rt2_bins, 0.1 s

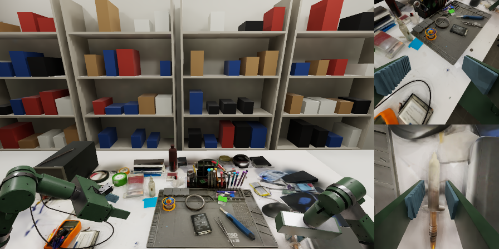R 591 -377 18, 42 -8 -90, -19 -98 0, 33. L 594 220 152, 45 -53 -72, -76 -65 0, 86. Base. Camera 123 -2 594, 95 0 -32, -1 -100 0

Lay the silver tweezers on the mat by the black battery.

0 127 128 129 127 129 128 156 128 128 128 128 128 128 1 128 128 128
